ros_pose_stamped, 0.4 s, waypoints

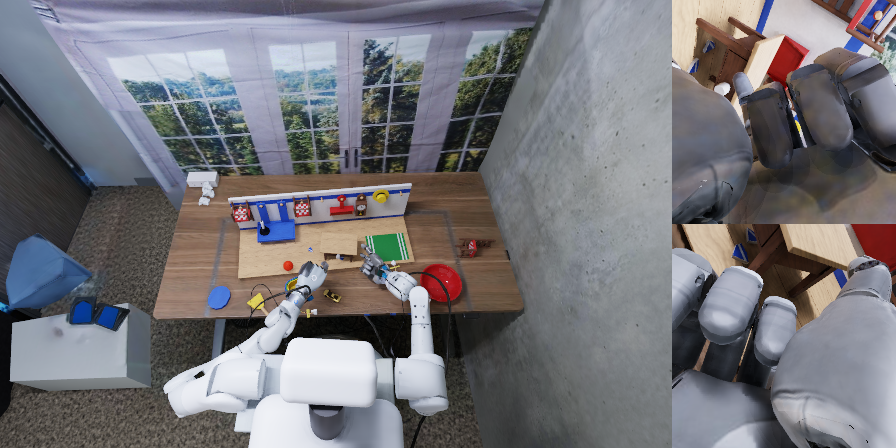R 566 -114 82, 64 77 0, 1 0 100, 66, tips -64 -120 245, -62 -199 245, -21 -128 155, -1 -126 152, 16 -134 143. L 466 64 99, 65 20 -73, 74 -37 56, 55, tips -78 141 218, -78 208 217, -33 154 119, -11 157 116, 4 170 108. Camera -157 -15 1381, 55 0 -83, 1 -100 0
right_pose: {position: {x: 0.5657, y: -0.1137, z: 0.0823}, orientation: {x: 0.241, y: 0.666, z: 0.666, w: 0.236}}
right_gripper: {position: 0.0657}
right_thumb: {thumb_x: -0.0637, thumb_y: -0.1203, thumb_z: 0.2448}
right_index: {index_x: -0.0620, index_y: -0.1992, index_z: 0.2453}
right_middle: {middle_x: -0.0208, middle_y: -0.1282, middle_z: 0.1548}
right_ring: {ring_x: -0.0007, ring_y: -0.1263, ring_z: 0.1517}
right_little: {little_x: 0.0158, little_y: -0.1336, little_z: 0.1431}
left_pose: {position: {x: 0.4661, y: 0.0636, z: 0.0987}, orientation: {x: 0.751, y: 0.548, z: 0.348, w: 0.121}}
left_gripper: {position: 0.0554}
left_thumb: {thumb_x: -0.0782, thumb_y: 0.1409, thumb_z: 0.2178}
left_index: {index_x: -0.0782, index_y: 0.2077, index_z: 0.2168}
left_middle: {middle_x: -0.0333, middle_y: 0.1541, middle_z: 0.1190}
left_ring: {ring_x: -0.0111, ring_y: 0.1570, ring_z: 0.1164}
left_little: {little_x: 0.0043, little_y: 0.1698, little_z: 0.1076}

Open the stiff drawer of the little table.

right_pose: {position: {x: 0.5668, y: -0.1076, z: 0.0822}, orientation: {x: 0.247, y: 0.661, z: 0.670, w: 0.232}}
right_gripper: {position: 0.0651}
right_ring: {ring_x: -0.0007, ring_y: -0.1262, ring_z: 0.1518}
left_pose: {position: {x: 0.4799, y: 0.0367, z: 0.0938}, orientation: {x: 0.783, y: 0.421, z: 0.431, w: 0.153}}
left_gripper: {position: 0.0417}
left_thumb: {thumb_x: -0.0757, thumb_y: 0.1465, thumb_z: 0.2175}
left_index: {index_x: -0.0750, index_y: 0.2000, index_z: 0.2168}
left_middle: {middle_x: -0.0333, middle_y: 0.1541, middle_z: 0.1191}
